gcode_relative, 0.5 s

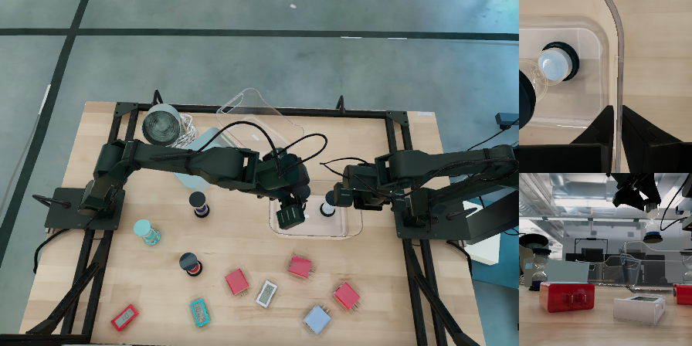R 0 -278 98, -1 13 -99, -1 -99 -13, 4. L -9 -101 220, 16 -68 -71, 97 23 0, 46. Camera -331 2 1014, 42 0 -91, 2 -100 1

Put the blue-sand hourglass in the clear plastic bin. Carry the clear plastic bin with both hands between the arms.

T1 G91 G1 X-0.5 Y0.3 Z0.0 A0.0 B0.0 C0.0 S0.0
T2 G91 G1 X-4.7 Y-1.8 Z-82.0 A0.1 B0.1 C-0.4 S0.0
